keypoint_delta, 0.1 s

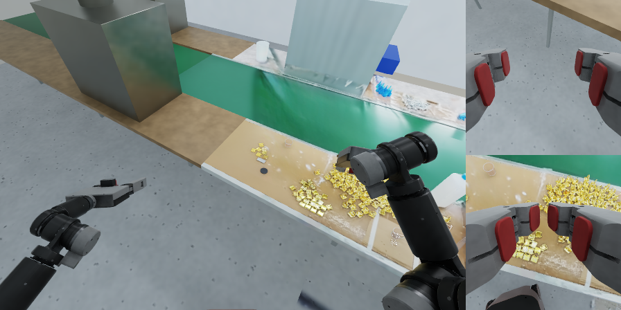R 416 631 503, 19 82 54, 94 0 -33, 21. L -424 753 526, -2 68 74, 100 0 2, 105. Base. Camera 838, 0 74 67, 100 0 0

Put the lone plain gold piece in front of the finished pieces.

R500514500496500501505500498 L500514500495500500504499500 B500500500
